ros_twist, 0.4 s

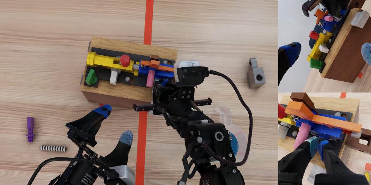R 320 -24 143, 67 42 -62, 21 -90 -39, 0. L 227 47 175, 86 -49 -15, -37 -39 -84, 94. Camera 128 1 819, 24 1 -97, 6 -100 0

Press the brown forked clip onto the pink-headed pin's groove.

right_twist: {linear: {x: -0.015, y: 0.011, z: -0.012}, angular: {x: 0.03, y: 0.07, z: 0.04}}
right_gripper: {position: 0.000}
left_twist: {linear: {x: 0.000, y: 0.000, z: 0.000}, angular: {x: 0.00, y: 0.00, z: 0.00}}
left_gripper: {position: 0.095}
